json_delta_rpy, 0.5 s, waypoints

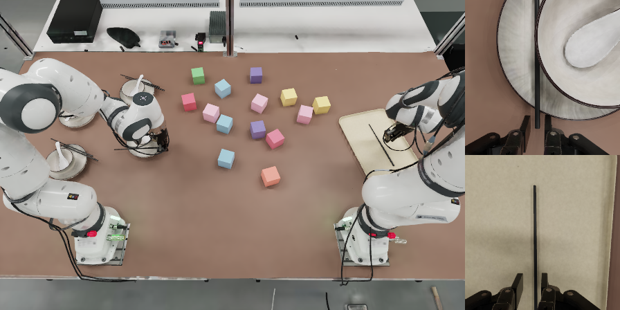R 371 -725 74, 0 1 -100, 25 -97 -1, 23. L 350 302 36, 0 -1 -100, 100 5 0, 18. Camera -242 -7 1119, 45 0 -89, 0 -100 0

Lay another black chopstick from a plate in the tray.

{"right": {"position": {"x": 12.0, "y": 43.9, "z": 28.8}, "rotation": {"roll": 1.0, "pitch": 0.0, "yaw": 0.0}, "grip": 0.44}, "left": {"position": {"x": 0.1, "y": 0.0, "z": 0.1}, "rotation": {"roll": 0.0, "pitch": 0.0, "yaw": 0.3}, "grip": 0.00}}
